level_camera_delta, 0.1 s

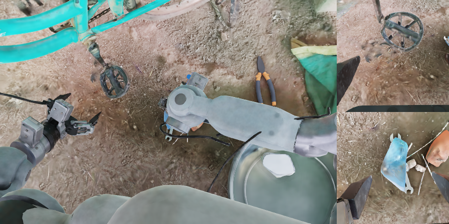R 27 1079 270, -6 98 19, 88 14 -45, 80. L -229 970 270, 41 61 68, 85 0 -52, 101. Camera 1192, 0 97 24, 100 0 0

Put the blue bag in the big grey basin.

R494502503500503501499
